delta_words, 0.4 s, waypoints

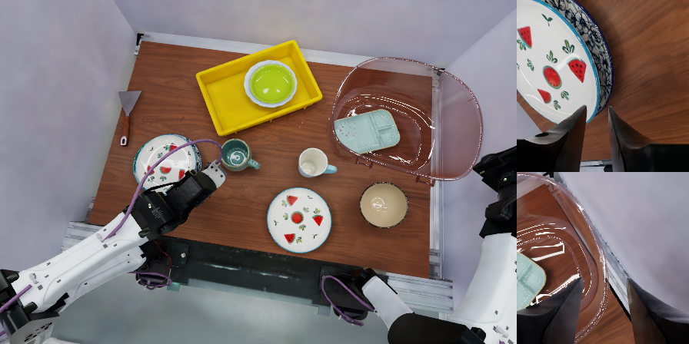R 556 559 137, 57 46 68, 75 4 -66, 44. L -231 703 101, -6 85 52, 61 45 -65, 21. Camera 794, -2 98 21, 100 2 0

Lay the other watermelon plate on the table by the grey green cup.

R right 0 tipaway 0 close 1 L left 13 down 30 away 12 tipleft 1 open 1
